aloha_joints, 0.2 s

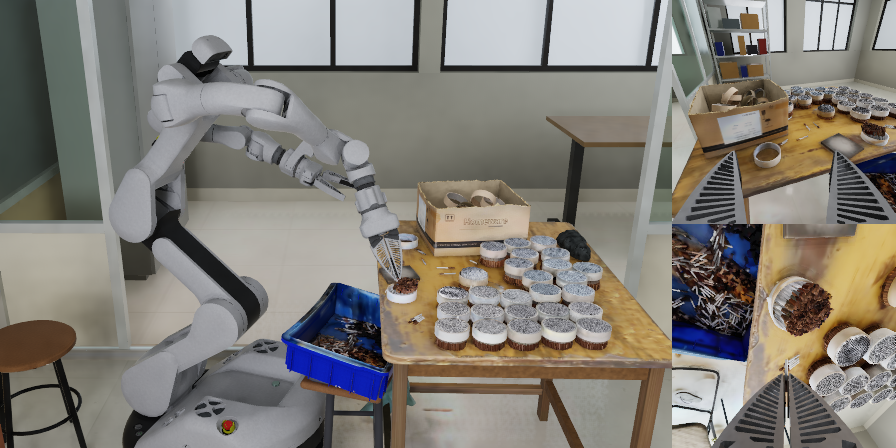R joints 51 -18 -125 -103 8 -60 52, 607 -133 101, 44 -28 -85, 82 50 26, 3. L joints 128 -4 -9 -164 -5 17 -5, 336 269 183, 93 2 -38, 2 -100 -1, 119. Camera 1021 -1732 843, -32 88 -34, 94 34 0
[2.240, -0.066, -0.159, -2.854, -0.091, 0.305, -0.093, 0.99, 0.897, -0.320, -2.189, -1.799, 0.133, -1.052, 0.916, 0.03]

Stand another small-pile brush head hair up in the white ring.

[2.240, -0.066, -0.159, -2.854, -0.091, 0.305, -0.093, 0.99, 0.947, -0.192, -2.288, -1.917, 0.052, -1.138, 0.905, 0.00]
